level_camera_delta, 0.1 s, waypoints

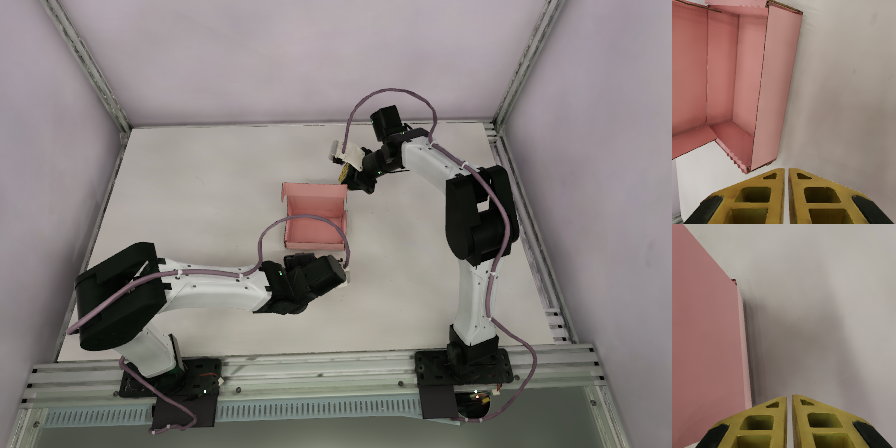R 23 774 610, -67 73 17, 17 -7 98, 0. L -58 821 403, 8 69 72, 14 71 -69, 0. Camera 900, 1 85 53, 100 -1 0

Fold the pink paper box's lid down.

R482508499494491507500 L501499495499505512500
